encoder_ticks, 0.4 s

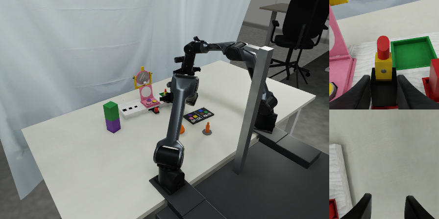R joints -13 125 -104 -8 63 32, 479 -189 107, 24 -6 -97, -27 -96 0, 30. L joints -56 134 -81 -79 -46 57, 456 -39 56, 91 1 -41, -7 -98 -18, 24. Camera -481 634 722, 69 -48 -54, -58 -82 0
1901,3468,863,1960,2764,2410,30,1407,3568,1131,1145,1520,2701,24

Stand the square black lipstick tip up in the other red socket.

1901,3468,863,1960,2764,2410,31,1405,3597,1192,1331,1449,2429,12
